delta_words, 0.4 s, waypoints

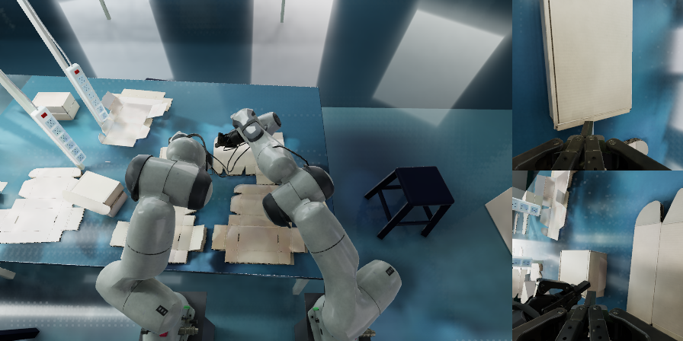R -177 1038 858, -77 63 11, 64 76 14, 0. L -291 1101 839, -4 87 49, -5 -50 87, 0. Camera 1170, 1 83 56, 100 -1 0

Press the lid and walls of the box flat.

R up 1 away 1 tipaway 0 L left 10 up 40 near 20 tipright 1 open 1
